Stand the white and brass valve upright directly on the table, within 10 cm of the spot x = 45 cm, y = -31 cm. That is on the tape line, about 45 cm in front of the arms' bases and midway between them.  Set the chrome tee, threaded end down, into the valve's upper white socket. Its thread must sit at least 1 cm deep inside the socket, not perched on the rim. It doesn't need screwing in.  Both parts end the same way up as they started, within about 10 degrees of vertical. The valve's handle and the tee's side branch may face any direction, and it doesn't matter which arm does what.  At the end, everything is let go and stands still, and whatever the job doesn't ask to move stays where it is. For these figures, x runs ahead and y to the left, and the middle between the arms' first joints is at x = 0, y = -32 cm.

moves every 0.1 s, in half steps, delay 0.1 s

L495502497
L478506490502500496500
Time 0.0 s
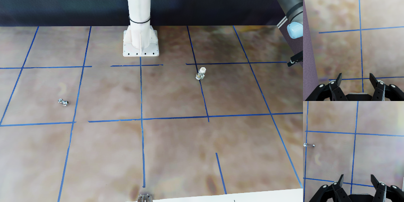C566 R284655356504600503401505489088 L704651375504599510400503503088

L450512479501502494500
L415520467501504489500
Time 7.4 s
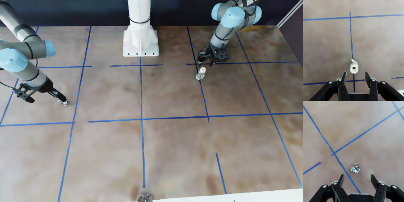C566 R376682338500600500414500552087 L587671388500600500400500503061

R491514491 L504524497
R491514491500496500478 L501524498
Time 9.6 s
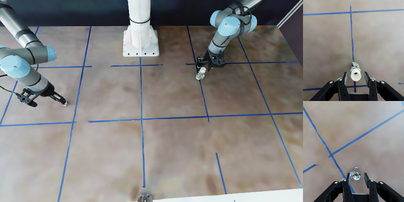C566 R375689336500600500413500549051 L588680388500600500400500502060

R498508499 L497506501
R498506499 L496506500
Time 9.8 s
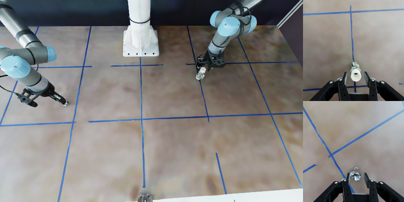C566 R375690336500600500413500549051 L588681388500600500400500502060

R500506500500500500460 L496504500500500500460
R500504500500500500460 L496504500500500500460
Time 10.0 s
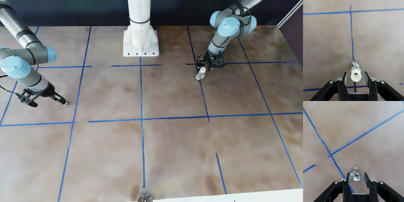C566 R375690336500600500413500549051 L588681388500600500400500502060

R501502498500500500460 L496502500500500500460
hold
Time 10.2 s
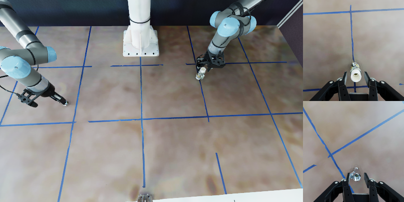C566 R375690336500600500413500549043 L588681388500600500400500502055

R500502500500500500464 L497500501500502500460
R500502500500500500476 L497500501500502500466
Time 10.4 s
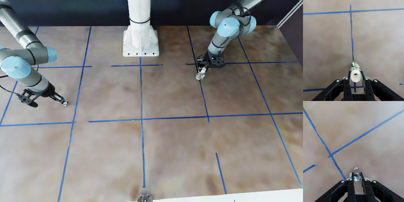C566 R375690336500600500413500549024 L588681388500600500400500502034

R500502500500500500476 L497500501500502500467
R500502500500500500476 L497500501500500500467
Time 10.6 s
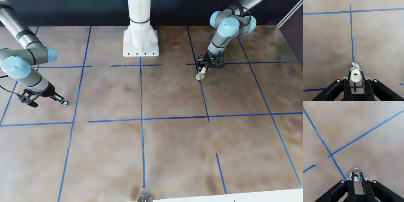C566 R375690336500600500413500548024 L588681388500600500400500503033

R498500499 L497500501500500500467
hold
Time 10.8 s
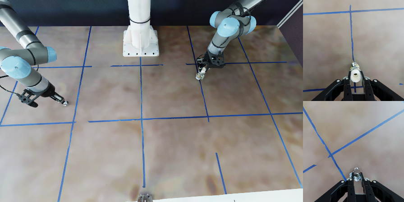C566 R375690336500600500412500548024 L588681388501600500400501503033

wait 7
R498492499 L498492499
R498484499 L497484501
R498464499 L497464501
R500446500 L498446499
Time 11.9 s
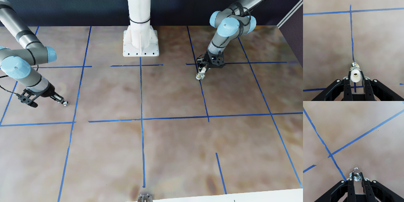C566 R375690336500600500412500548024 L588681388501600500400501503033

R504420500 L495420497
R510400503 L491398495
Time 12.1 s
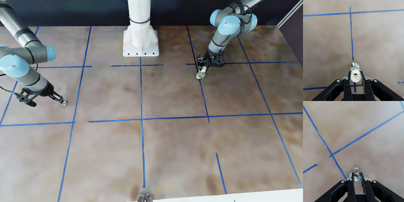C566 R375687336500600500412500548024 L588678388501600500400501503033

R531382506 L470380488
R550370509 L451368482
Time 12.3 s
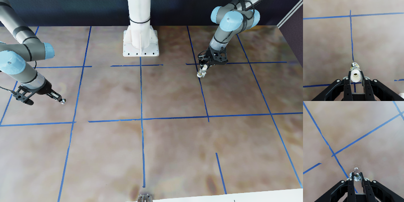C566 R375681336500600500412500548024 L587672387501600500400501503033

R564378512 L436378476
R573390513 L430390473
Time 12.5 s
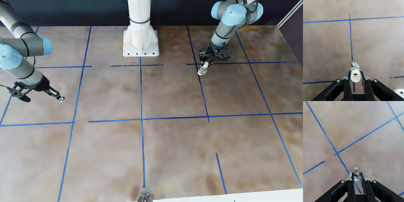C566 R378674336500600500413500548024 L585665386501600500400501503033

R557422508 L445422479
R540450506 L462448486
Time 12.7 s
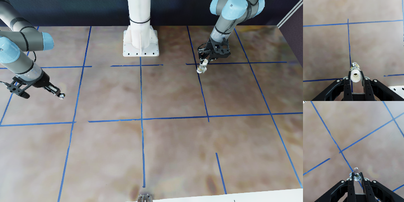C566 R382667337500600500413500548024 L581658385501600500400501503033

R523470504 L477470492
R511484501 L487484495
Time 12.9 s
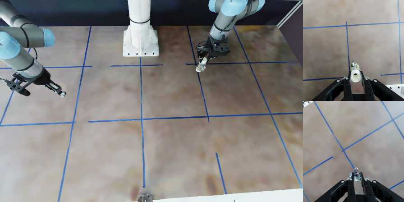C566 R385664337500600500413500548024 L578655384501600500400501503033

R504490500 L492490498
R503494499 L496494498
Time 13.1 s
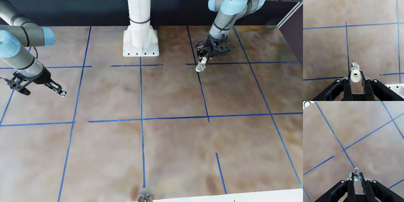C566 R385663338500600500413500548024 L578654384501600500400501503033

R503496499 L496496498
L496496498
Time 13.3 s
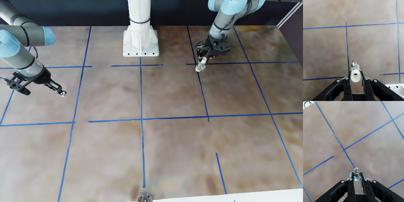C566 R386662338500600500413500548024 L578654384501600500400501503033

L496496498
L498496499
L498496499
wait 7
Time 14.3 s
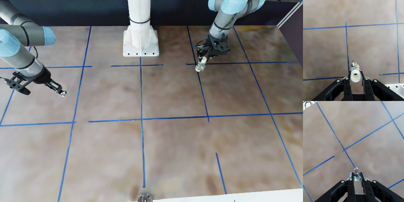C566 R386662337500600500413500548024 L577653383501600500400501503033

L489508494
L468528475
L429556450
L381588421
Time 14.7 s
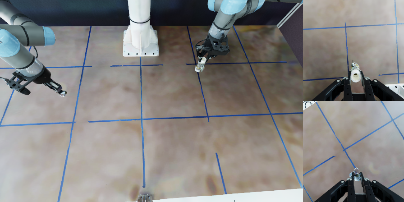C566 R386662337500600500413500548024 L576654382500600500400500503033

L329610395
L277620378
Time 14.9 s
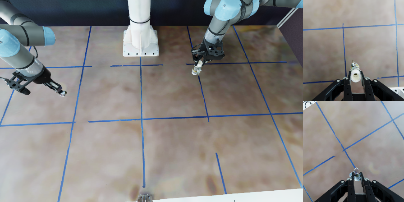C566 R386662337500600500413500549024 L570658378500600500400500503033

L312594402
L280588402
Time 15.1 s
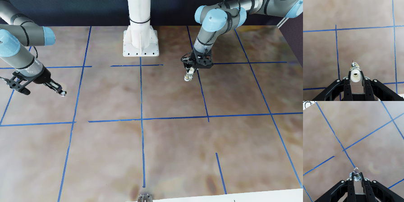C566 R386662337500600500413500549024 L555667369500600500400500503033

L253576406
L298556428
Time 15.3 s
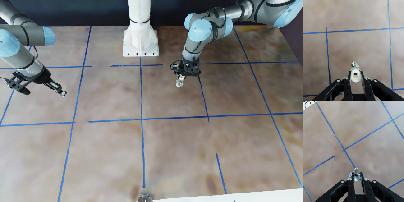C566 R386662337500600500413500549024 L546671365500600500400500503033

L270546429
L261530437
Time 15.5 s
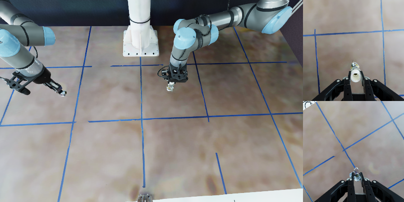C566 R386662337500600500413500548024 L532675360500600500400500503033

L252518444
L269506455
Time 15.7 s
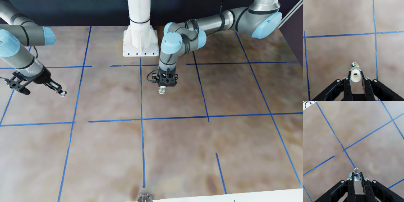C566 R386662337500600500413500548024 L515677355500600500400500503033

L316500470
L375498482
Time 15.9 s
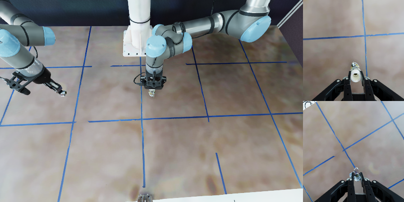C566 R386662337500600500413500549024 L504678352500600500400500503033

L427498492
L461500497
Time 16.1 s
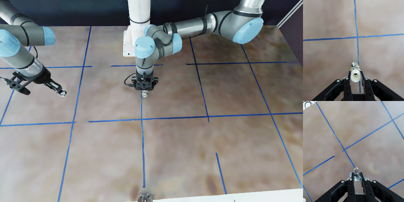C566 R386662337500600500413500549024 L496677351500600500400500503033

L481502501
L490502501
